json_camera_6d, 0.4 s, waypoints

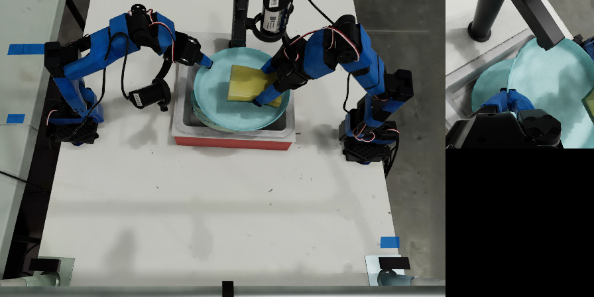R 70 -115 518, -62 19 76, 13 -93 33, 43. L -27 -165 582, 63 15 76, 65 43 -62, 3. Camera 669, 1 -34 -94
{"right": {"position": [0.070, -0.115, 0.518], "rotation": [-0.775, -0.304, -0.555, 0.127, -0.934, 0.333], "gripper": 0.043}, "left": {"position": [-0.027, -0.165, 0.582], "rotation": [0.422, -0.889, -0.176, 0.651, 0.432, -0.624], "gripper": 0.003}}

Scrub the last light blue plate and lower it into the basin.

{"right": {"position": [0.072, -0.096, 0.572], "rotation": [-0.817, -0.310, -0.486, 0.147, -0.927, 0.345], "gripper": 0.041}, "left": {"position": [-0.027, -0.165, 0.582], "rotation": [0.426, -0.888, -0.173, 0.654, 0.434, -0.620], "gripper": 0.000}}
